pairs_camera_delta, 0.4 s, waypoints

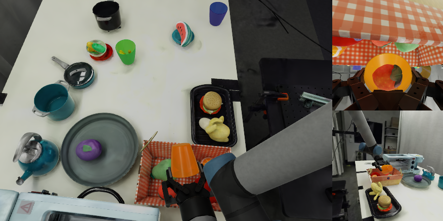R 51 161 624, -16 -58 80, -98 15 -9, 74. Camera 750, 1 -46 -89

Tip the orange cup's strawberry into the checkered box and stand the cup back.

position x=+0 y=+0 z=+0 rotation rx=+0.6 ry=-0.1 rz=+0.2 grip=-40
